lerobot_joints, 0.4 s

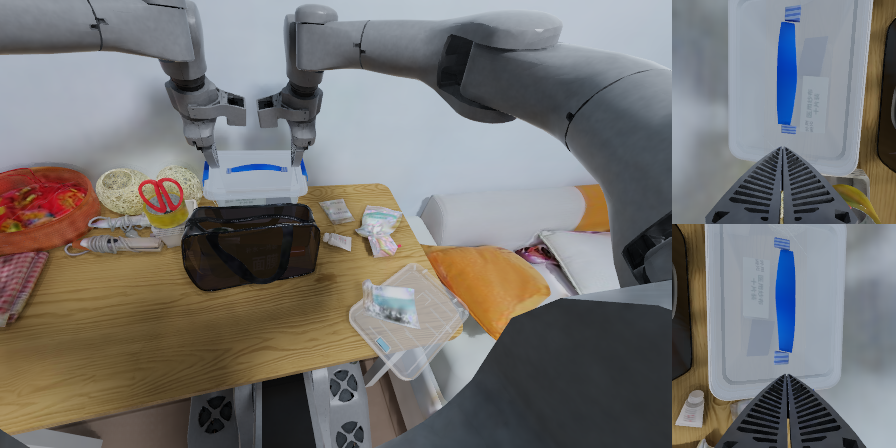R joints 20 -19 -100 -70 13 -47 62, 530 -79 173, 26 1 -97, 97 4 26, 0. L joints -20 28 98 -77 -12 51 -62, 526 133 176, 26 1 -96, -96 -4 -26, 0. Base. Head -15 49. Camera -115 9 633, 64 -24 -73, -21 -97 14
{"right_j1.pos": 20.2, "right_j2.pos": -19.2, "right_j3.pos": -99.6, "right_j4.pos": -69.9, "right_j5.pos": 13.2, "right_j6.pos": -47.5, "right_j7.pos": 62.0, "right_grip.pos": 0, "left_j1.pos": -19.8, "left_j2.pos": 27.7, "left_j3.pos": 98.1, "left_j4.pos": -77.4, "left_j5.pos": -11.6, "left_j6.pos": 51.3, "left_j7.pos": -62.0, "left_grip.pos": 0, "forward.pos": 0.0, "left.pos": 0.0, "turn_left.pos": 0.0, "pan.pos": -14.9, "tilt.pos": 48.6}

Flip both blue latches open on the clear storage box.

{"right_j1.pos": 19.8, "right_j2.pos": -19.1, "right_j3.pos": -99.7, "right_j4.pos": -69.6, "right_j5.pos": 13.2, "right_j6.pos": -47.3, "right_j7.pos": 61.3, "right_grip.pos": 0, "left_j1.pos": -20.0, "left_j2.pos": 27.5, "left_j3.pos": 99.6, "left_j4.pos": -77.1, "left_j5.pos": -13.8, "left_j6.pos": 50.9, "left_j7.pos": -59.7, "left_grip.pos": 0, "forward.pos": -0.3, "left.pos": 0.0, "turn_left.pos": 0.0, "pan.pos": -14.8, "tilt.pos": 48.5}
